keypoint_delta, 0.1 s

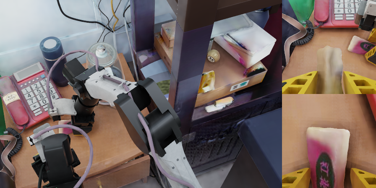R -204 903 490, -40 91 -8, -22 0 98, 46. L -242 805 353, -44 60 66, 83 0 56, 29. Camera 916, 0 83 55, 100 0 0

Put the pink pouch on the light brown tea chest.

R500509493506503503508505494 L500500500496500498504500503
